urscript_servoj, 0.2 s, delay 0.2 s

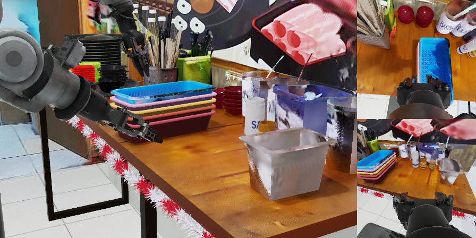R joints 45 -62 -107 137 40 -19 -18, 299 -330 121, 79 23 -57, 28 -96 0, 89. L joints 137 48 -98 -108 -166 14 -60, 477 81 164, 28 -17 -95, 11 -97 20, 31. Camera -29 -1101 392, 44 85 -27, 89 -46 0
servoj([0.7770, -1.0800, -1.8732, 2.3951, 0.6939, -0.3252, -0.3170]) # right
rq_move(0) # right
servoj([2.3895, 0.8428, -1.7120, -1.8843, -2.9002, 0.2475, -1.0486]) # left
rq_move(165) # left

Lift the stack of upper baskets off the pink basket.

servoj([0.7873, -1.0419, -1.8509, 2.3958, 0.7015, -0.3644, -0.3267]) # right
rq_move(67) # right
servoj([2.3999, 0.8459, -1.7107, -1.8674, -2.8884, 0.2542, -1.0395]) # left
rq_move(169) # left
